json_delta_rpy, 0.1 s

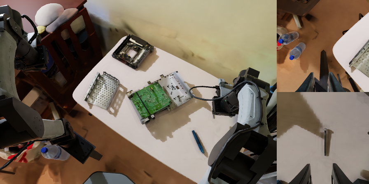R 427 -210 55, 0 7 -100, 49 -87 -6, 26. L 155 431 211, 13 14 -98, 74 -68 0, 18. Camera 34 -71 789, 36 23 -90, 54 -84 0

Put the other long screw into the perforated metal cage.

{"right": {"position": {"x": 0.2, "y": 0.3, "z": -3.3}, "rotation": {"roll": -0.1, "pitch": 0.4, "yaw": -0.3}}}
